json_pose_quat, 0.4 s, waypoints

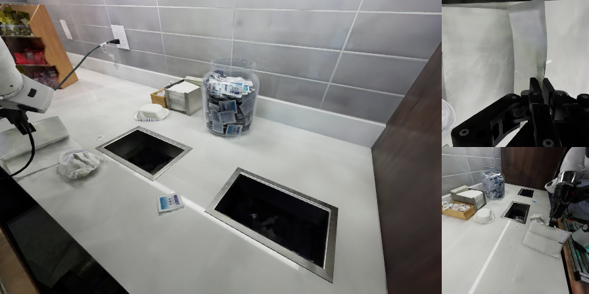R 290 151 122, 3 65 -76, 3 76 65, 9. Camera 236 -565 400, 67 43 -61, 56 -83 3
{"arm": {"position": [0.290, 0.151, 0.122], "rotation": [0.009, 0.017, 0.937, 0.348], "gripper": 0.009}}

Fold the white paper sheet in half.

{"arm": {"position": [0.299, 0.097, 0.078], "rotation": [0.011, 0.022, 0.940, 0.341], "gripper": 0.000}}
